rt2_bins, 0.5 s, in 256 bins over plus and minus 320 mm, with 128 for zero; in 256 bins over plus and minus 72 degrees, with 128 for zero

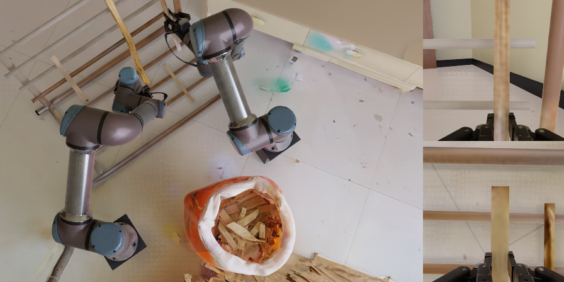R -534 14 114, 0 1 -100, 4 -100 -1, 23. L -716 324 346, -97 -4 -25, -4 100 0, 21. Camera 278 -132 2172, -21 15 -97, 57 82 0

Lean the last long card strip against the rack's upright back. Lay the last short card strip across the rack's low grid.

0 128 128 106 128 128 128 255 124 128 109 128 125 128 254
